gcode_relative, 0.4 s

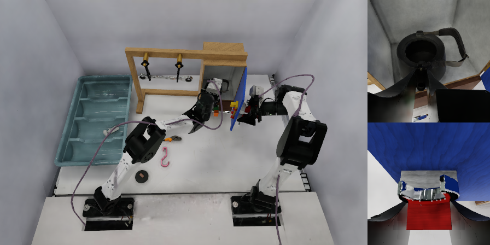R 342 -258 185, 22 91 -36, 97 -23 0, 46. L 493 -151 164, 94 -33 -7, -33 -94 -3, 16. Camera -167 10 942, 53 -2 -85, -2 -100 1

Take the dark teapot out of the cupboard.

T1 G91 G1 X0.0 Y0.0 Z0.0 A0.0 B0.0 C0.0 S0.8
T2 G91 G1 X-9.5 Y2.5 Z-1.3 A0.0 B0.0 C-1.9 S0.0
